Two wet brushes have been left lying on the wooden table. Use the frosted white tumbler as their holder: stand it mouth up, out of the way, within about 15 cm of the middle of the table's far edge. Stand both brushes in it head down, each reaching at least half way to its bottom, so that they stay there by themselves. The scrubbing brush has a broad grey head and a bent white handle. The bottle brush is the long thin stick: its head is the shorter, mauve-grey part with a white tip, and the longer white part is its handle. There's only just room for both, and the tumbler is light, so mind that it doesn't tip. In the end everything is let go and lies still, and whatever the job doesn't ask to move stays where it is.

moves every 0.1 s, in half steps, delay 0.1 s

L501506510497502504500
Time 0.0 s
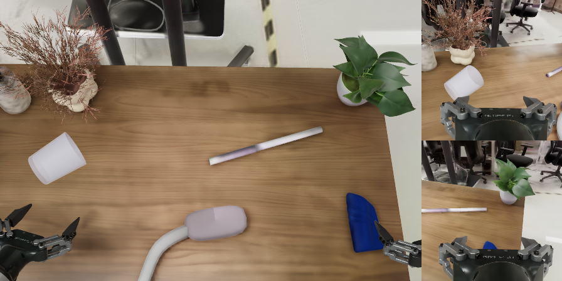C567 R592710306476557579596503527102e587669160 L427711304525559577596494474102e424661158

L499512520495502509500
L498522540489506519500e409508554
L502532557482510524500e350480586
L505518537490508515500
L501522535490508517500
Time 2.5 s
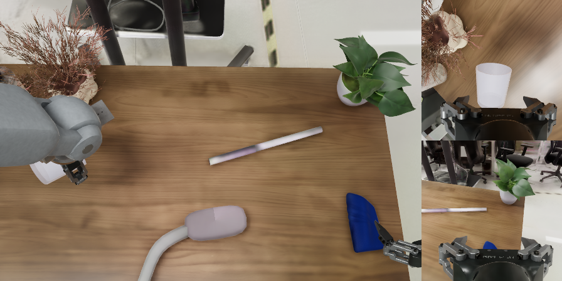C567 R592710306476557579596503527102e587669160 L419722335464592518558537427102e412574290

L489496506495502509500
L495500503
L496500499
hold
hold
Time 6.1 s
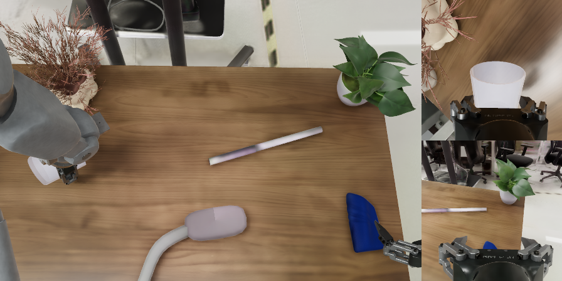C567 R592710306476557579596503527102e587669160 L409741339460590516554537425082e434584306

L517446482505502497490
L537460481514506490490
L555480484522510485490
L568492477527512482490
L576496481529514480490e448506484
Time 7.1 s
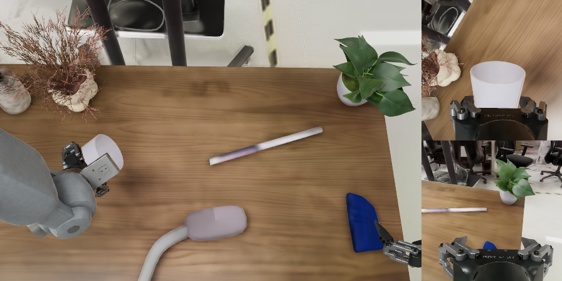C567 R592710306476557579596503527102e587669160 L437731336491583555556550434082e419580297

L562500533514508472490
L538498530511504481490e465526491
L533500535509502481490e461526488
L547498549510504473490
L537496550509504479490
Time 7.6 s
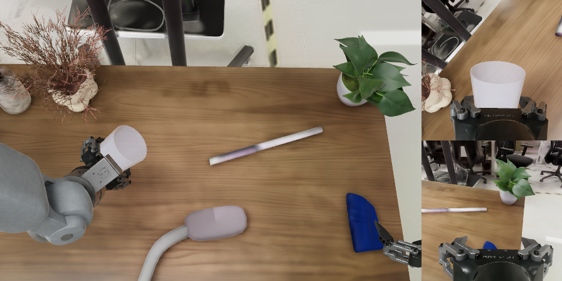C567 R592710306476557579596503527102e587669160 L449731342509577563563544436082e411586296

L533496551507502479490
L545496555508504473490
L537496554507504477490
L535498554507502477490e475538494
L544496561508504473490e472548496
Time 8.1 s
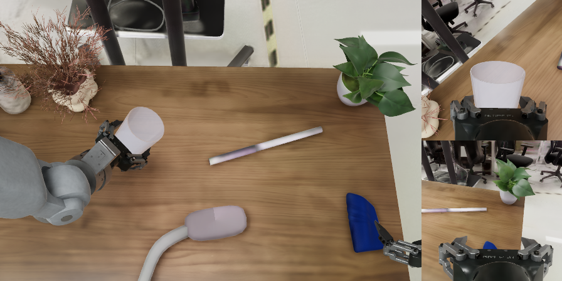C567 R592710306476557579596503527102e587669160 L461731355530568567570532436082e405594296

L534496555507502477490
L534494557509502477490
L544496559508504473490
L535498554507502477490
L532494557507502477490e482560495
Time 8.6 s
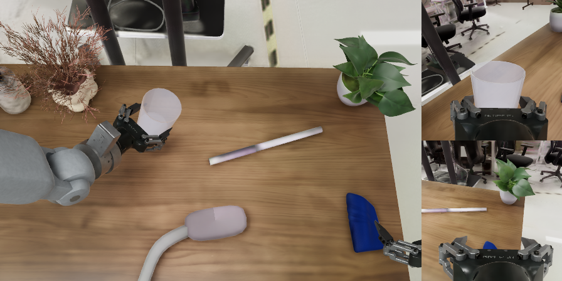C567 R592710306476557579596503527102e587669160 L472730367547555569574518435082e402606296

L540496558508504473490e482572495
L530496557509502477490
L530500555507502479490
L533502551507502479490
L528502546507502481490e508558503
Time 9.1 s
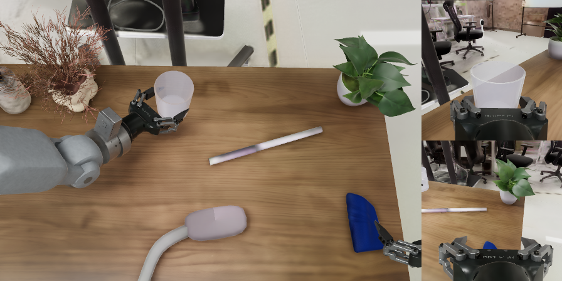C567 R592710306476557579596503527102e587669160 L482730379560539570574505433082e401620297

L514502528503500490490e499538496
L503508521503498494490
L504516515
L505522511502502498490
L506514511503502496490
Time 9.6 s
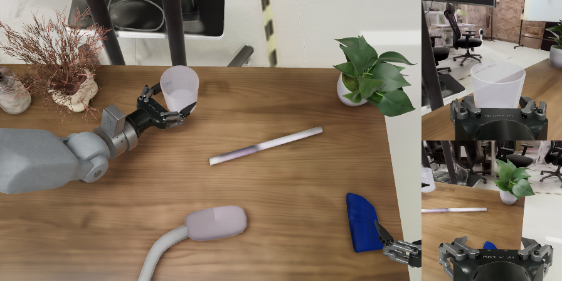C567 R592710306476557579596503527102e587669160 L486734384563533570574500433082e403630298

L502508512
L501508506
L503508505
L503510505
L503510505
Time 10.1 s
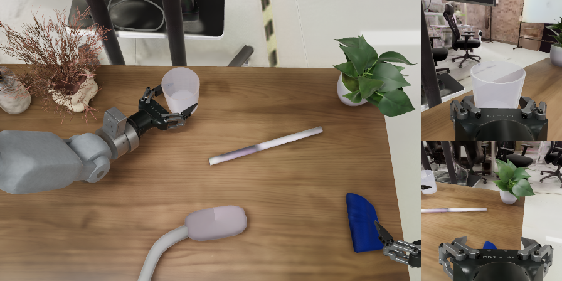C567 R592710306476557579596503527102e587669160 L486737385564532570574500432082e404633298

L501506504
L501500504
L501498504
L501498504
L503498505
L504498503
L504498503
hold
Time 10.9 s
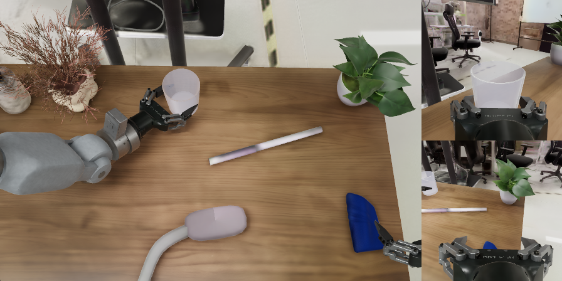C567 R592710306476557579596503527102e587669160 L486739385564532570574500432082e405635299

hold
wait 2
L500500500500500500521
L500500500500500500521
L500500500500500500518
L500500500500500500506
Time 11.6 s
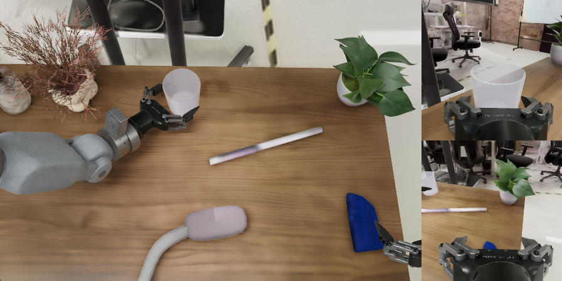C567 R592710306476557579596503527102e587669160 L486738385564531570574500432095e405635299

hold
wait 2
L490494488
L481490479
L465484463
L457480449
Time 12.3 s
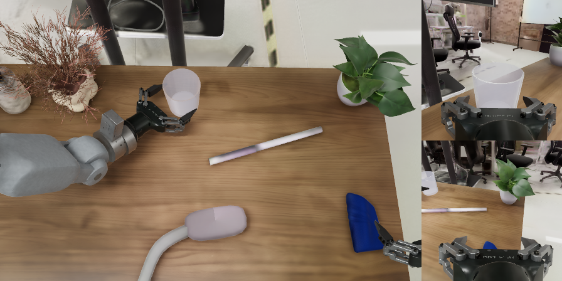C567 R592710306476557579596503527102e587669160 L484737383564531570574500432101e403633297

L464484454
L475486448495502503500
L481482437493506507500
L480484443493506507500e454468457
L493486438490508511460e456466455
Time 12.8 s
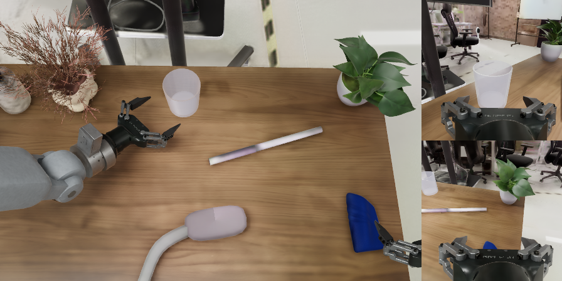C567 R592710306476557579596503527102e587669160 L475732370565536567572501431101e393624290

L500482431488510514460
L506478430488512514461
L505488426486510512480
L505492422488510512491
L507492420488512512500
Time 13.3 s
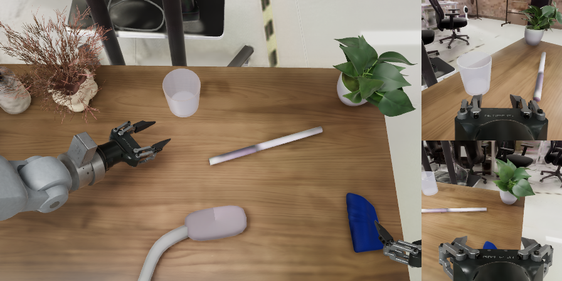C567 R592710306476557579596503527102e587669160 L474729353564551557565503424054e385614280

L505494422488510510500
L505498422491508509500e474488458
L503502420491506509500e474494456
L505500450495504503500
L507498452495504503500
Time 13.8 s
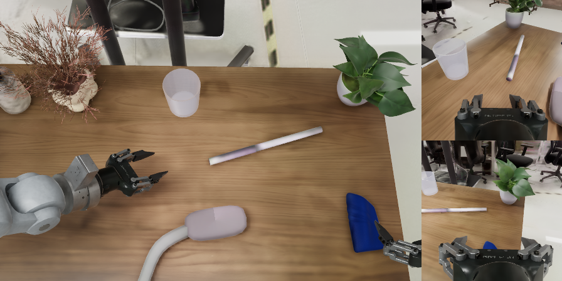C567 R592710306476557579596503527102e587669160 L474729335563561548559502419052e379609271

L501506437495504507500
L505506422493506507500
L505502448493504503500
L505500450495504503500
L501504436495504507500
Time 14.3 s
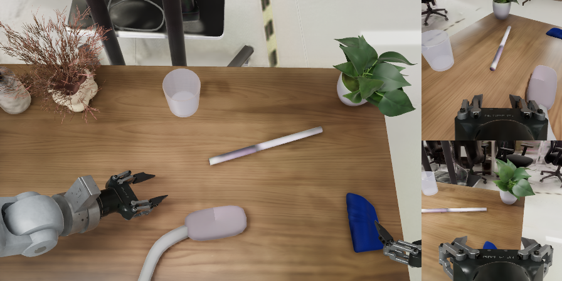C567 R592710306476557579596503527102e587669160 L475730322561567543556502417052e377608266

L503508420491506507500e480508457
L507502449495504503500e484510467
L505500454495502503500
L504502446495504505500
L504502444495504503500
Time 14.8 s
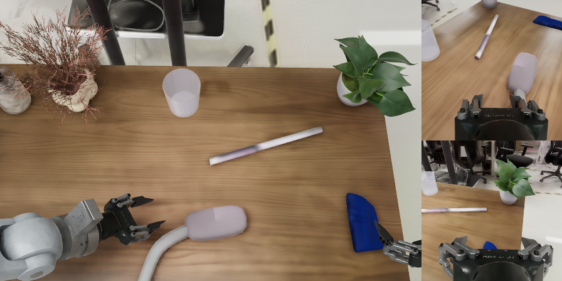C567 R592710306476557579596503527102e587669160 L474732307558572537552502415052e374608259

L505502454495504503500
L503502464
L503498480e494506485
L503500482498500502500
L503500482
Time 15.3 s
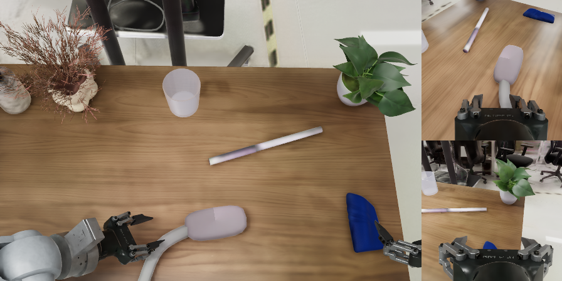C567 R592710306476557579596503527102e587669160 L475733299557575534551501414052e372609255

L503500480498502502500
L501502482
L502500484
L503500482498502500500
L502500484
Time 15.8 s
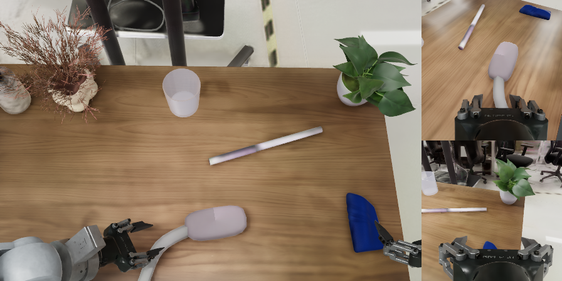C567 R592710306476557579596503527102e587669160 L475733295556576533550501413052e372609254

L502500488
L501500492
hold
hold
hold
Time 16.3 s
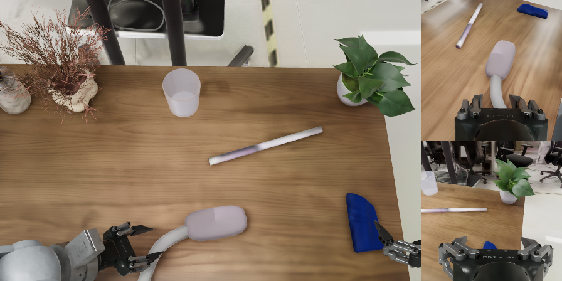C567 R592710306476557579596503527102e587669160 L475733293557576532549500413052e372609254

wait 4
L508508503
L513516508500500502500
L522530513
L526536516
L522534513
L513524510
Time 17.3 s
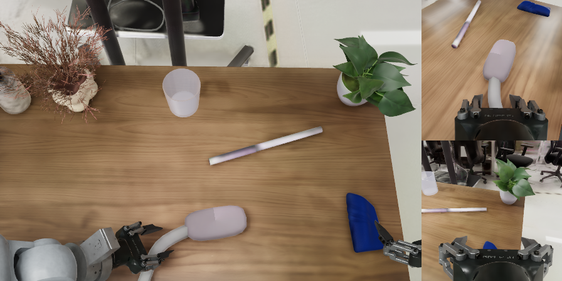C567 R592710306476557579596503527102e587669160 L480739295556576532549500413052e376612266

L511518510498500500500
L513518510
L512516512
L507514507
L507512507
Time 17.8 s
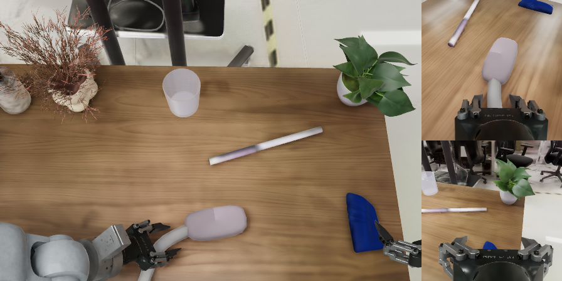C567 R592710306476557579596503527102e587669160 L483743297556577531549499413052e380616274

L507512507e520502531
L505508507e520498529
L501510504
L503510507
L503506505500500502460
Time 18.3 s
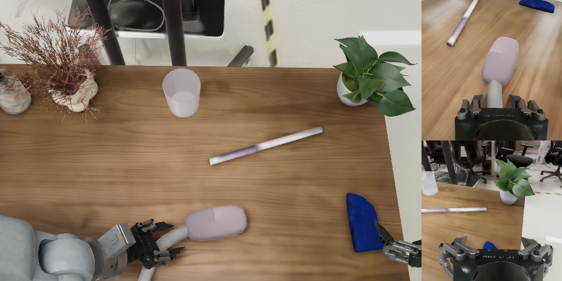C567 R592710306476557579596503527102e587669160 L485746298556577531549499413052e384616279

L501502504500500502460
L500500502500500500460
L502500502500500500474
L502500502500500500475
L502500502500500500475
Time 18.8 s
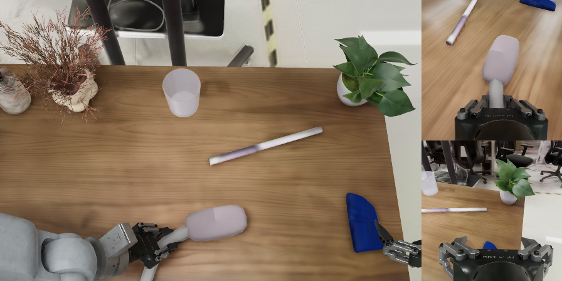C567 R592710306476557579596503527102e587669160 L485746298556577531549500413026e384616280

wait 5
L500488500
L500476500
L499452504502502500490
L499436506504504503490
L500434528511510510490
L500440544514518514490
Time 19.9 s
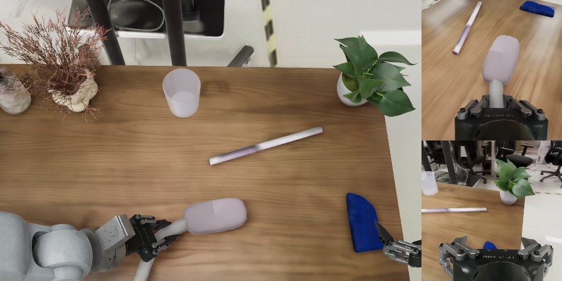C567 R592710306476557579596503527102e587669160 L484737301554578532547504412025e382609275

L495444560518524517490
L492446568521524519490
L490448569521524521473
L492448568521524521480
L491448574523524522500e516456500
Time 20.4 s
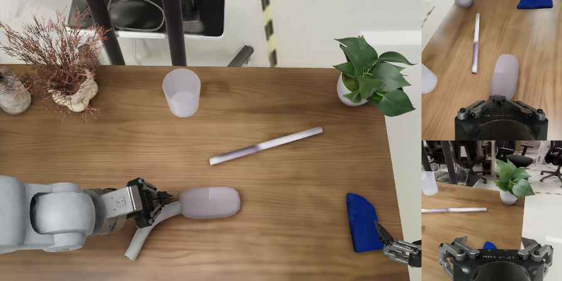C567 R592710306476557579596503527102e587669160 L483724314548581534527523407003e385596275

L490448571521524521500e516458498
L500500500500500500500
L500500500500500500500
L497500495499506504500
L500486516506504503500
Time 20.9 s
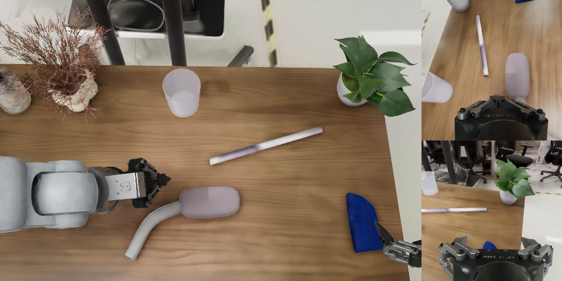C567 R592710306476557579596503527102e587669160 L481717324544582536512535407000e387590276

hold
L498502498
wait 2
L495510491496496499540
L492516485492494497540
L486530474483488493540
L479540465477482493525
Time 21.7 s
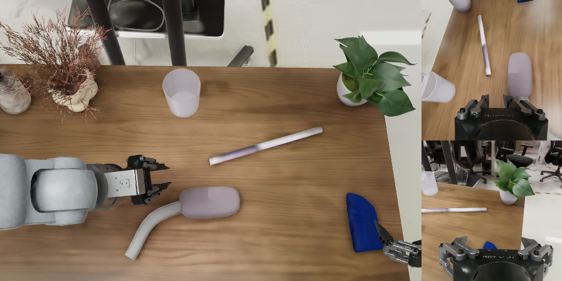C567 R592710306476557579596503527102e587669160 L480718323544583535514532406033e387590275

L475546464477480493512
L479542465477482493505
L483530477484488496500
L486522484488490496500e486520488
L486522482489490494500e486522488
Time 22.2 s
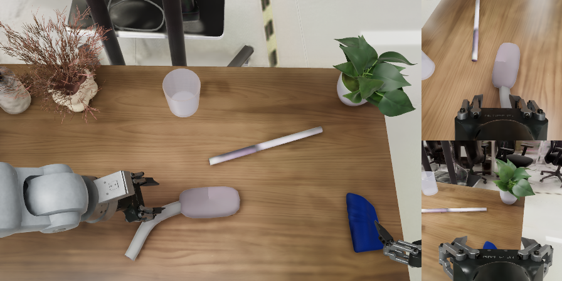C567 R592710306476557579596503527102e587669160 L476727315544586526529513405051e384595273

L488522484489490494500
L490518488490492497500
L491514491492494499500
L495510495496494499500
L495510495496496499500
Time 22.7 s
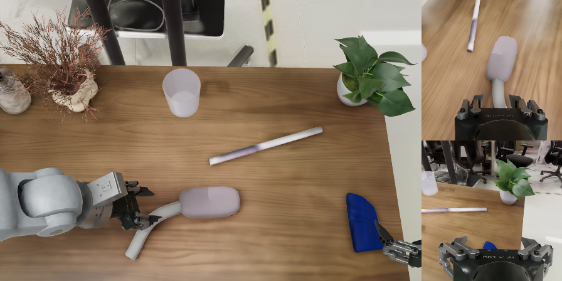C567 R592710306476557579596503527102e587669160 L474731311545587521535505406051e382598272

L495508493494496497500
L495510493494496497500
L493512493494494497500
L495508495
L496504497
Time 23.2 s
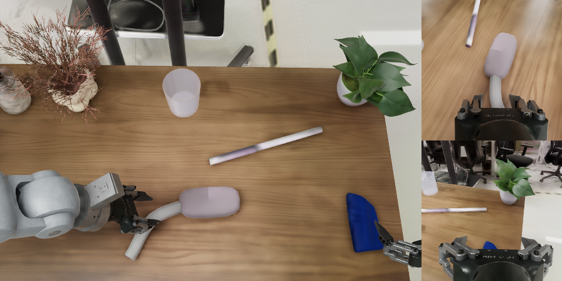C567 R592710306476557579596503527102e587669160 L472734309546587519539500408051e381600272

hold
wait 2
L504510503
L509518505
L517528510
L520532513
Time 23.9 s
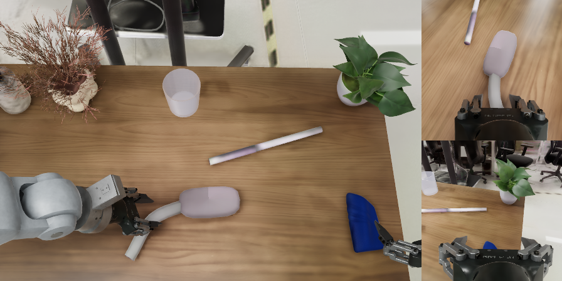C567 R592710306476557579596503527102e587669160 L474737309546587519539499408051e382602274

L519532511
L513522510
L509516509
L509514509
L509514507
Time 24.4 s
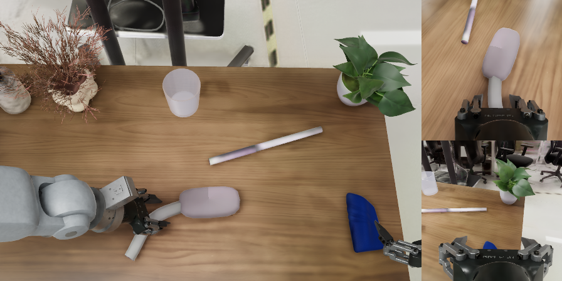C567 R592710306476557579596503527102e587669160 L477743311546587519539499408052e387606282

L509512507
L509510507
L507510507
L505508507
L505508507
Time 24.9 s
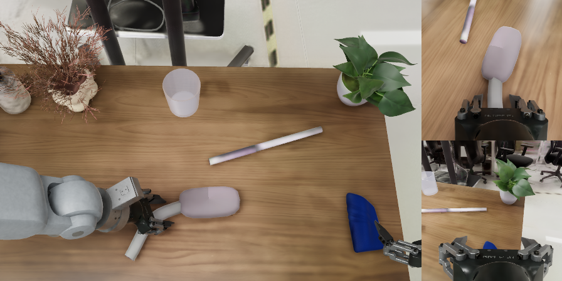C567 R592710306476557579596503527102e587669160 L479746311546587519539499408052e389608285

L505504507502500500460
L501500504502500500460
L502498502502500500460
L504498503500500500474
L504498501500500500475
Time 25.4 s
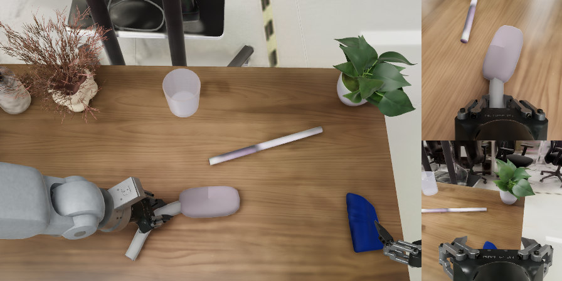C567 R592710306476557579596503527102e587669160 L479747312546587520540500408026e390608286

L502498500500500500475
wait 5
L502488500
L502474502
L499452504502502500490
L495438503504506501490
L489436508507518505490
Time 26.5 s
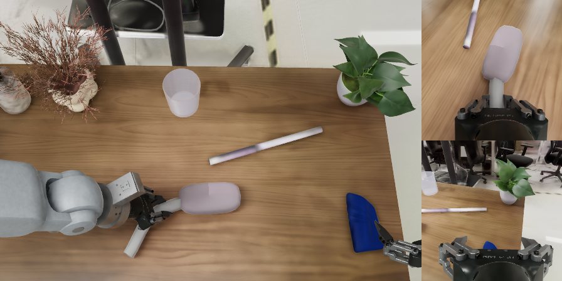C567 R592710306476557579596503527102e587669160 L479740313545587520538501408025e388604283

L480440513513526510490
L476444523516530512490e491456466
L475446519514532512490
L475446523514532512490
L474446525516530512490
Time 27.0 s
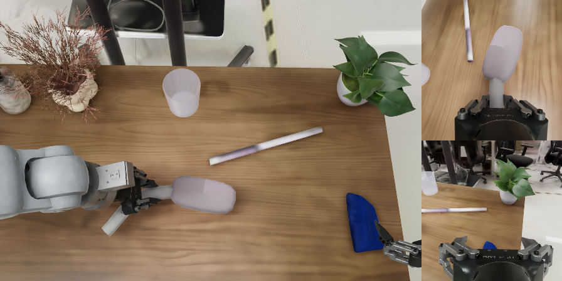C567 R592710306476557579596503527102e587669160 L475726316543588519516513402025e386593275

L475446523516532512490
L477446521516532512490
L476448525516530514490
L478450525516530514490
L481452532518530515490e503472476
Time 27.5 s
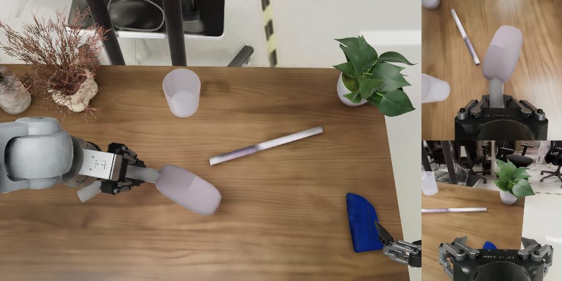C567 R592710306476557579596503527102e587669160 L469711323537591520481529406025e387580268

L483456534520528515490e503476480
L490456541520526513490
L492458541520526515490
L491460545522524515490
L495462550524524516490
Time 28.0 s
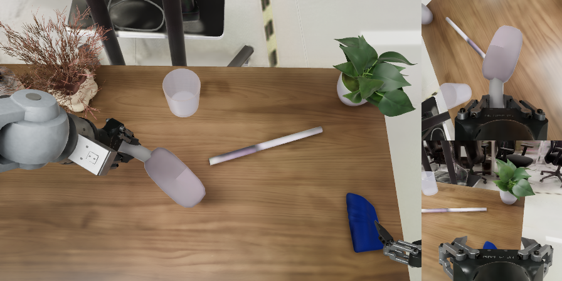C567 R592710306476557579596503527102e587669160 L466700332531591528454540421025e391572264

L500464553524522518490
L504466555526522518490
L507468562528520516490e522486513
L509472562528518516490e522490517
L513474565528516516490
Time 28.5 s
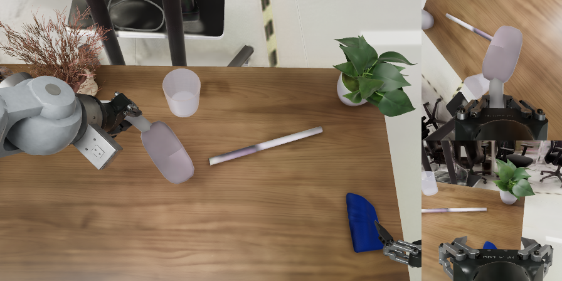C567 R592710306476557579596503527102e587669160 L466691346524587543433547443025e397566267

L515476567528516518490
L518480569530516518490
L520482570530514516490
L512490542517508509490
L512488544519508509490e519506525
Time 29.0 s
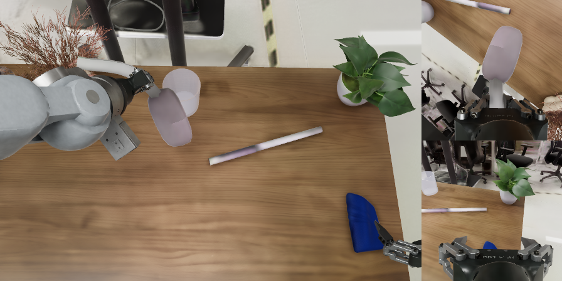C567 R592710306476557579596503527102e587669160 L471686362519577561419548465025e407563275

L515484563528512514490
L514492542519510511490
L512490544519510511490
L514482559525510512490
L510490544519508511490
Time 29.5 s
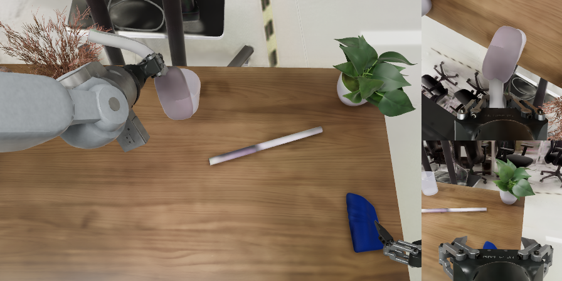C567 R592710306476557579596503527102e587669160 L475682374519565573412545483025e414564282

L507492537515506508490
L507492537515506508490
L505492537515506508490
L504492531513506508490e506514517
L501494524509504505490e498516512
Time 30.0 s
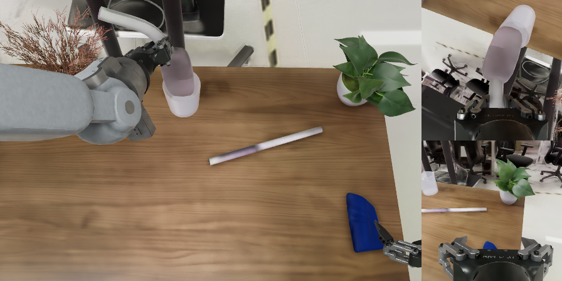C567 R592710306476557579596503527102e587669160 L478680383519556581408539495025e420565288

L501494520508502503490
L501494518508502503490
L504496517508502503490
L502496516506502503490
L502496516505502505490e495512507
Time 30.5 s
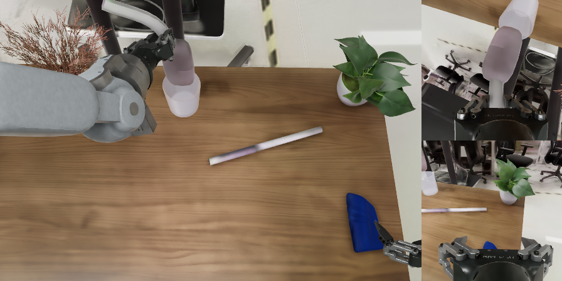C567 R592710306476557579596503527102e587669160 L479679387520551584407537499025e421568291

L500496514506502503490e489514506
L499498508
L497496506
L497496506
L497498506
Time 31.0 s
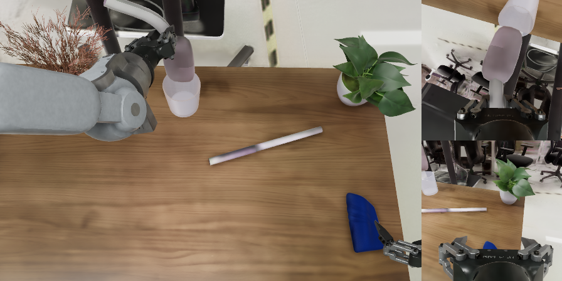C567 R592710306476557579596503527102e587669160 L480679389520550584406535501025e421569292

hold
hold
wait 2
L500508500
L500518498
L501536496
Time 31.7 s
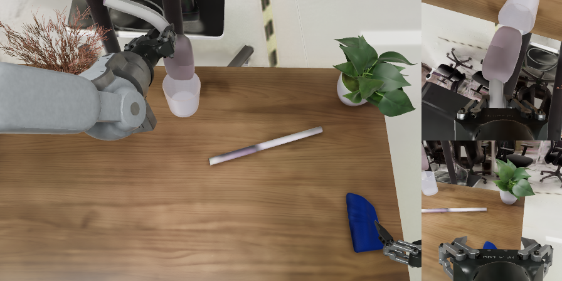C567 R592710306476557579596503527102e587669160 L479679389520549585407536501025e420571292

L500550498
L499558496e480558527
L498556498e448584521
L498556498500498500490
L500550498
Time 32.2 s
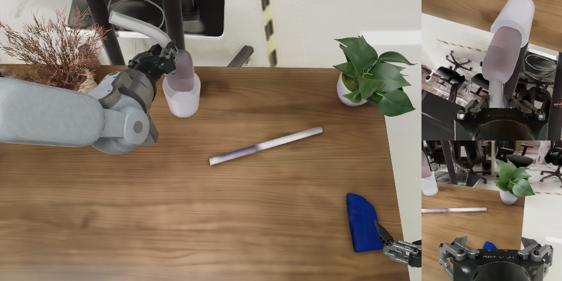C567 R592710306476557579596503527102e587669160 L479692388520549585406535502025e415583298

L502532498e469558506
L500524500e475548503
L502524500
L500526498
L500518500e482538499
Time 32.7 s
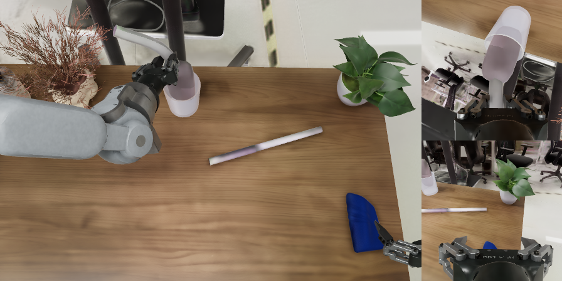C567 R592710306476557579596503527102e587669160 L479701388519549585406535501025e409596299

L504514501e476544497
L498510500
L502508500
L502510500e482534495
L502514500e477544493
